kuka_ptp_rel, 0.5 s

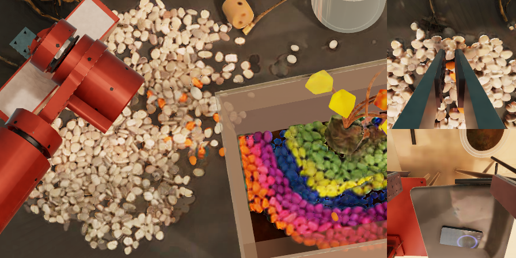R joints 139 -59 -100 -101 51 141 26, 315 -399 117, -1 3 -100, 0 -100 -3, 94. L joints -143 -91 142 -37 -17 77 -84, 623 382 16, 23 28 -93, 77 -64 0, 9. Camera 242 45 1106, 27 14 -95, 4 -99 -13

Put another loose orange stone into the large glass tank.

L: PTP_REL {A1 -0.11, A2 0.53, A3 -0.06, A4 -2.38, A5 -0.14, A6 2.06, A7 -0.28}
L: GRIP(3.6)
